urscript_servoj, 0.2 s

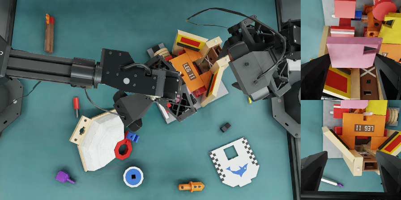R joints -4 -27 25 0 67 -38, 22 -168 255, 2 40 -92, 84 49 23, 61. L joints -3 24 -15 14 63 141, 4 -70 150, 18 -30 -94, 86 51 0, 53. Camera -158 14 784, 21 -3 -98, 0 -100 3
servoj([-0.0702, -0.4740, 0.4390, -0.0073, 1.1625, -0.6580]) # right
rq_move(36) # right
servoj([-0.0571, 0.4206, -0.2619, 0.2522, 1.1082, 2.4544]) # left
rq_move(66) # left

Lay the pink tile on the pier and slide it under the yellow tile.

servoj([-0.0693, -0.4766, 0.4490, -0.0066, 1.1614, -0.6567]) # right
servoj([-0.0657, 0.4425, -0.2329, 0.2667, 1.0319, 2.4872]) # left
rq_move(213) # left
